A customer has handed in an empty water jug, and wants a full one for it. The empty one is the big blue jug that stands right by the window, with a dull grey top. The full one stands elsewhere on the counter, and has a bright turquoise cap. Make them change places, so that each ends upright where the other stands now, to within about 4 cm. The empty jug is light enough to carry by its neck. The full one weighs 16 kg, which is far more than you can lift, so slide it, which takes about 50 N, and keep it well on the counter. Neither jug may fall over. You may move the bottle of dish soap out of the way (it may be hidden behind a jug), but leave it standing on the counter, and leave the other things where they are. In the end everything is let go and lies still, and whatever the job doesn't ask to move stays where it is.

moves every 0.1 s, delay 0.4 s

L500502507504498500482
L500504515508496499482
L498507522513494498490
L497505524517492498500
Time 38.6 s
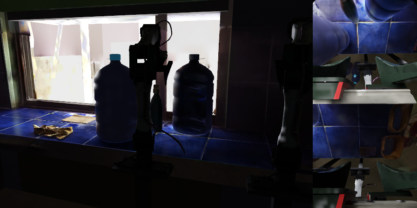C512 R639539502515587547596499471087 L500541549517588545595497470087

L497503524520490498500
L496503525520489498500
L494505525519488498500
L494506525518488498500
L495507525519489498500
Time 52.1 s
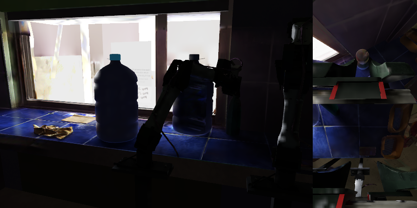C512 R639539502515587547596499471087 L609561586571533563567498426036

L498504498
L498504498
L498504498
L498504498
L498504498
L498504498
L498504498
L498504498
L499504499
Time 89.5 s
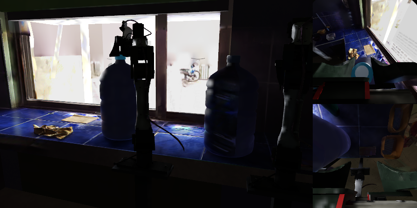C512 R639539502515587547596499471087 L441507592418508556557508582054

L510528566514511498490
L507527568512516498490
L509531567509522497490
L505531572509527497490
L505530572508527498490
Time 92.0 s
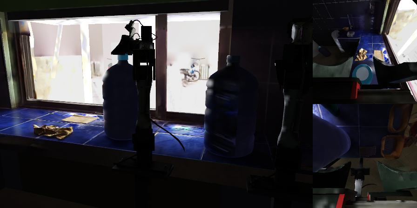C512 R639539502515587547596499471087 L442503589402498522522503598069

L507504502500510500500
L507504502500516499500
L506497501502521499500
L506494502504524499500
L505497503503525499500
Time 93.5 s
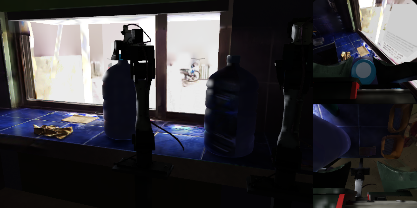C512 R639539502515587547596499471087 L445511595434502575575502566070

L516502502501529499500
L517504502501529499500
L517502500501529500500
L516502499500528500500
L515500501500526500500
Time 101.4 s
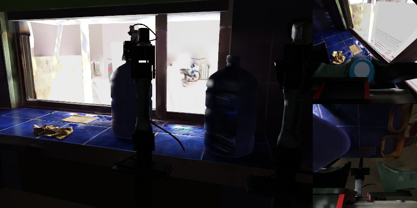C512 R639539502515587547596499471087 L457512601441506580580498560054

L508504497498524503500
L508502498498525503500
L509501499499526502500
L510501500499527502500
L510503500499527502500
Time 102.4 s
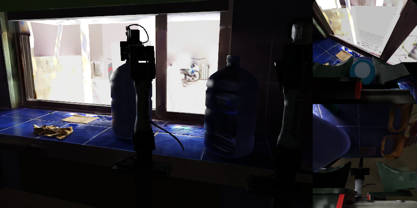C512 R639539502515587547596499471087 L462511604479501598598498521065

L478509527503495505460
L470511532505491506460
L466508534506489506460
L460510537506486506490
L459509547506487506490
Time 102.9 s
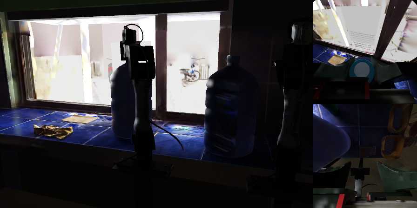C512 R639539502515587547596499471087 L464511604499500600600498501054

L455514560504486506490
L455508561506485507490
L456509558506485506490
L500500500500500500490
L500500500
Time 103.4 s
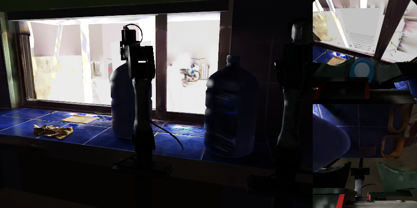C512 R639539502515587547596499471087 L464510605500499600600499500054

L497500503
L498500502
L499500503
L495502506501498499490
L490503513501496499490
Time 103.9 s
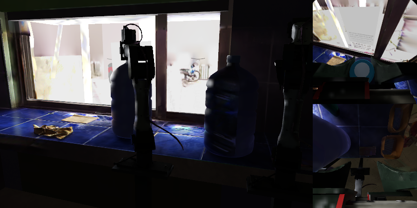C512 R639539502515587547596499471087 L465511606502500600600499498054

L484506520502493500490
L478507528503491500490
L472510535503489500490
L467511543503487500490
L468509548502488500490
L469511546499488499490
L470514545498488499490
L471516544497488499490
L472517539498485500490
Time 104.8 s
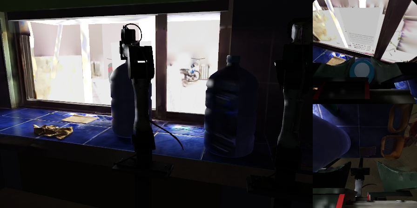C512 R639539502515587547596499471087 L464510608502500600600498498054

L474517534499481500490
L478517529500475500490
L480517526501469500490
L482517524501465500490
L484518525501464500490
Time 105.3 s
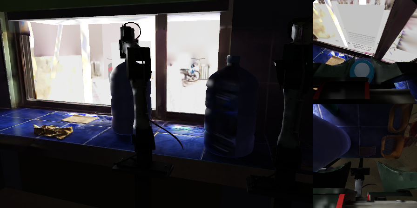C512 R639539502515587547596499471087 L462509616501506600600496499054

L486521533501460501490
L485519540504451502490
L479516556507440503490
L466510580514431506490
L461508584514428506490
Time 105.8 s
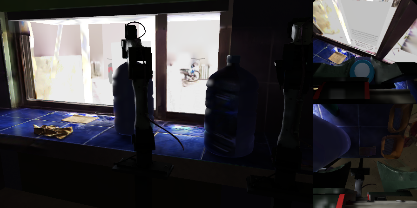C512 R639539502515587547596499471087 L464510613493512599600496507054

L462506582515431507490
L458507577514434505490
L458510587515435505490
L459512583516439505490
L456509589518441505490
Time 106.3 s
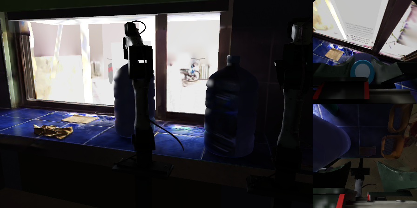C512 R639539502515587547596499471087 L468512606500520598600496501054

L457509591519444505490
L458511590519446506490
L455511581517449505490
L456514591518452504490
L455515591519453506490
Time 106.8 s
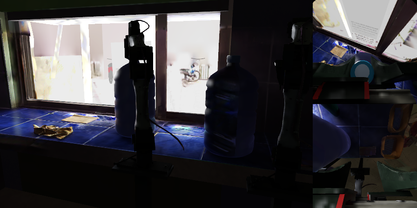C512 R639539502515587547596499471087 L467511608488523597599498513054

L451512597519451506490
L500500500500500500490
L500500500500500500490
L497501500498497501490
L496502499498497501490
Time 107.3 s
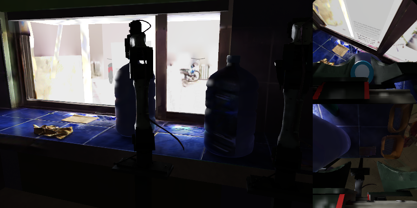C512 R639539502515587547596499471087 L467511609483524595598498518054

L495502499499497501490
L495502499499497501490
L495502499499497501490
L497501496503500501514
L498500495507503501512
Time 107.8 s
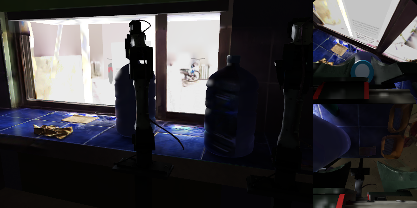C512 R639539502515587547596499471087 L468512608485526596599498516054

L501501497512509501510
L508504494513515500500
L509507492514519500500
L510510493513520500500
L513509494511519500500
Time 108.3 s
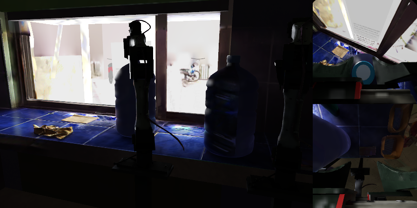C512 R639539502515587547596499471087 L467510609484518597599498516065

L513509495508517500500
L505512502504510500460
L498515509501504500460
L485518516500496501460
L478520519500492501460
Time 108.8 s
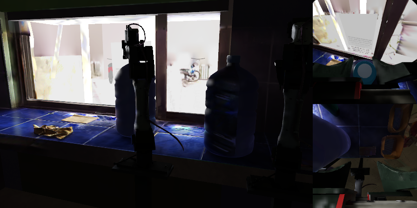C512 R639539502515587547596499471087 L468507609502491600600498497065

L473521522501490502460
L469523525502487502490
L467524525501486502490
L465521522502484503490
L466521522502481502490
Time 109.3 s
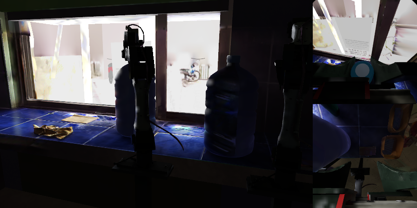C512 R639539502515587547596499471087 L470507609508487599600497491054

L467522522501477502490
L470521522500471501490
L471521521500465500490
L473520521500462500490
L474520521499461499490
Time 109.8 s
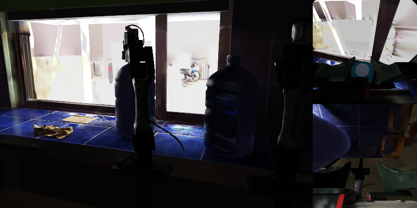C512 R639539502515587547596499471087 L470506610508484598600497492054

L474524529499458498490
L475520529500456498490
L483525535499462497490
L480523544500454497490
L482518545502451497490
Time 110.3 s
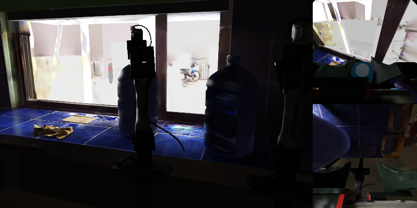C512 R639539502515587547596499471087 L471506611488484598599497512054

L483520554502447496490
L478518550502448497490
L476520565502441497490
L473511558507445498490
L480516566507452498490
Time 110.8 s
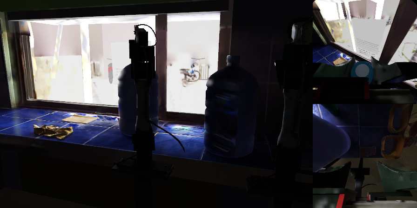C512 R639539502515587547596499471087 L471506611477487596597498523054

L478510568508453499490
L475514567508453499490
L480508560507456500490
L486505559507459501490
L484504573507455501490
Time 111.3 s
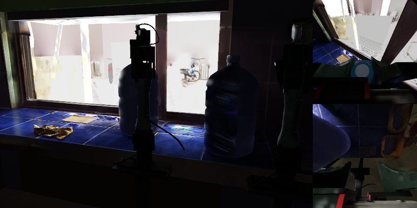C512 R639539502515587547596499471087 L470507613467492594594499533054

L479503572506451500490
L481502571507454501490
L482506570507458501490
L480502573509461502490
L477502574512462503490
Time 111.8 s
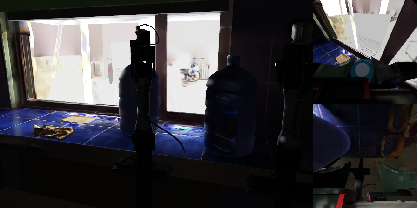C512 R639539502515587547596499471087 L470508613467494594595499533054

L481498566512467504490
L478497582512462504490
L500500500500500500490
L500500500500500500490
L497503501497497500490
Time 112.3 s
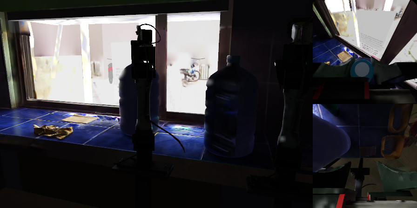C512 R639539502515587547596499471087 L470509613461498592592499539054

L497503501498497500490
L495502501499497500490
L495502500499497500490
L495502501499497500490
L498502498500502501514
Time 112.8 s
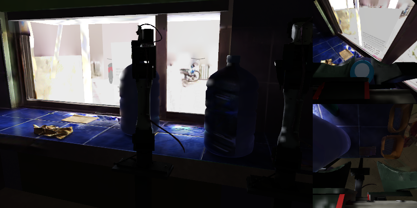C512 R639539502515587547596499471087 L470510613458501591591499542054

L500502498502507501512
L504503501503515501510
L508505500503523501500
L510506498503527502500
L510507498503529502500
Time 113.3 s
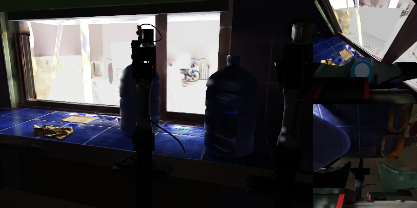C512 R639539502515587547596499471087 L470509613458501591591498542059

L512507500502530502500
L514507501502531502500
L513508501503530502500
L511509501503529502500
L510511504502526502500
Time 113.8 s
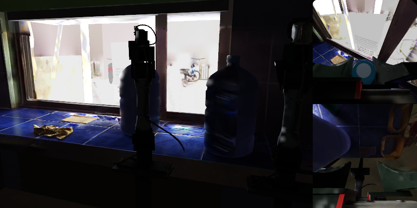C512 R639539502515587547596499471087 L472508614481493598598496519065

L512515507500524501500
L506518513499514501460
L500521519499506501460
L488524529500496502460
L483527535501492503460
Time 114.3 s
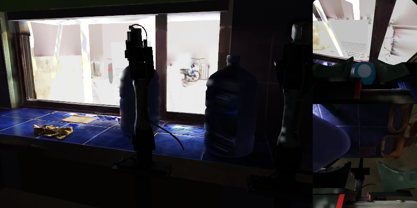C512 R639539502515587547596499471087 L476505614514485598599497485065

L479522546502490503460
L474524558500486504490
L473526555500485504490
L475527552498485505490
L478530552494486505490
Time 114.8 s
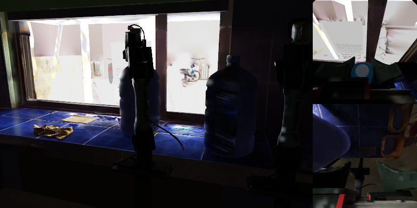C512 R639539502515587547596499471087 L477505614523483596597497476054

L480530550494487505490
L481530545495487505490
L483536539496484505490
L485535532497481505490
L488534529497475504490
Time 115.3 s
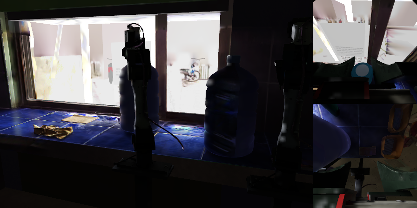C512 R639539502515587547596499471087 L476503626523485596597496476054

L491533527497469503490
L493533525497466502490
L495532522496465501490
L496533520496466500490
L496533524496463498490
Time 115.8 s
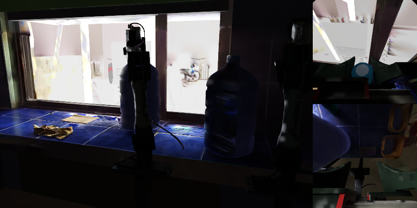C512 R639539502515587547596499471087 L475502630517486598598496483054

L490532530498454497490
L485530539502442497490
L480526557508430498490
L479520574515427500490
L481512594522425502490
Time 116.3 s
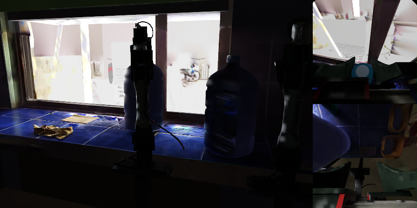C512 R639539502515587547596499471087 L482504626514495599599497486054

L478511592522428501490
L478511596522430501490
L477509598523431501490
L471509590521434500490
L475504599525436501490
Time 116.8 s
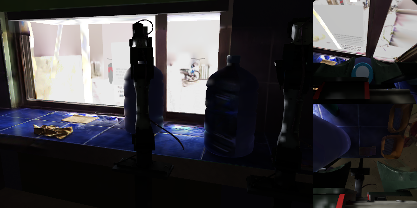C512 R639539502515587547596499471087 L483507616514509599599497486054

L472504596525439500490
L468509594522441499490
L470508606525440500490
L469505606527442501490
L463508598523443499490
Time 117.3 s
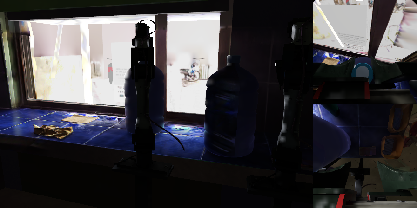C512 R639539502515587547596499471087 L483507617506510599600499494054

L466505611527444500490
L500500500500500500490
hold
L499503501
L499504500
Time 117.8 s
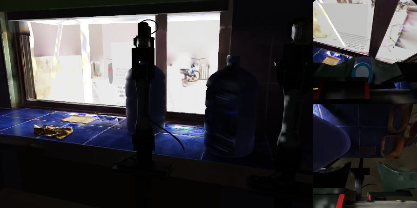C512 R639539502515587547596499471087 L483507618502512599600499498054

L499504500
L499504500
L499504500
L499506496501502499514
L501507496505506498512
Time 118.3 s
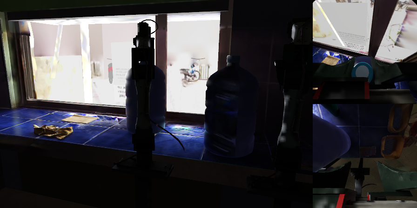C512 R639539502515587547596499471087 L484507618503512599600499497054

L505511497509512497510
L509516494510517497500
L510522491509521497500
L512526492508523497500
L514522494506522497500
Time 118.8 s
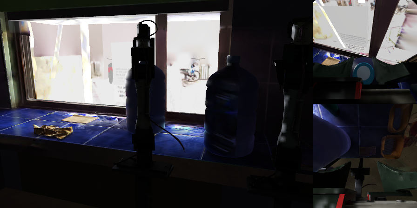C512 R639539502515587547596499471087 L483506618504506600600499496065

L513520497504519497500
L511520503500513498460
L510521508498508499460
L504522518498501500460
L504524523500500500460
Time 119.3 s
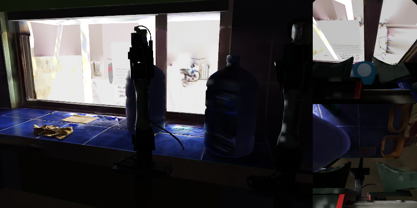C512 R639539502515587547596499471087 L485506617524483596597499475065

L503523539500497501460
L505522552500495502490
L506515558499495503490
L506516560497495504490
L506516552497491504490
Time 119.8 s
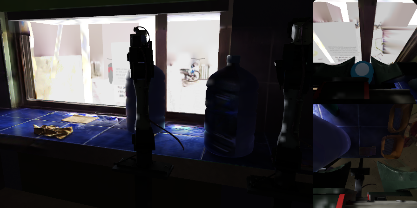C512 R639539502515587547596499471087 L487506616530481593595498469054

L506515544498487504490
L505520537499480502490
L506517530500474502490
L507517525500470501490
L513516524500468500490
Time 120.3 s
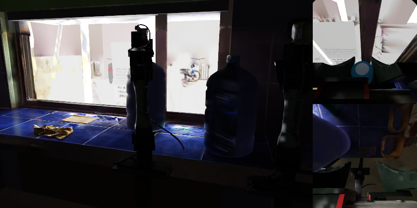C512 R639539502515587547596499471087 L488504628532486594595497468054

L513515528501462499490
L515514537504452499490
L512511553509436500490
L504512556510428499490
L515517543506439497490
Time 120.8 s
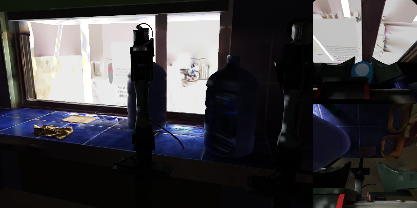C512 R639539502515587547596499471087 L489505626531493595595495469054

L515515547509437498490
L511508553517434498490
L509503573523427499490
L500506559521430497490
L509500560527433499490
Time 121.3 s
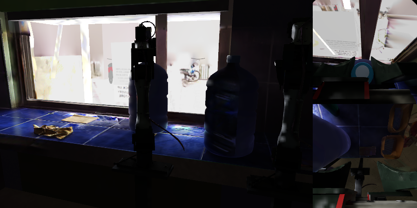C512 R639539502515587547596499471087 L491507619527503596596495473054

L501506551524434496490
L508502551529434497490
L509502547531435497490
L500510540524437495490
L508509542526443496490
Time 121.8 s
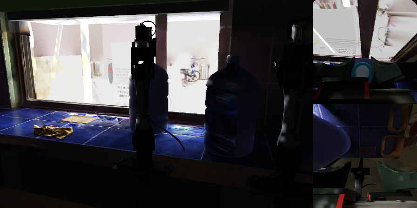C512 R639539502515587547596499471087 L491507618524504597597497476054

L509509537524445497490
L512507534522448498490
L505514529515453497490
L515515525514461498490
L520512525515467499490
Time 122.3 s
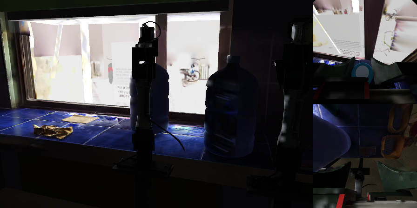C512 R639539502515587547596499471087 L491505620509496599600499491054

L521509526515467500490
L513517520508468500490
L514516521508473500490
L524514526511478501490
L515517523506480500490
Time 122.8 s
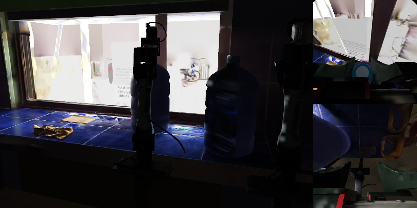C512 R639539502515587547596499471087 L489504621490492599600499510054

L523515530508489500490
L515516529505490500490
L500500500500500500490
L500500500500500500490
hold
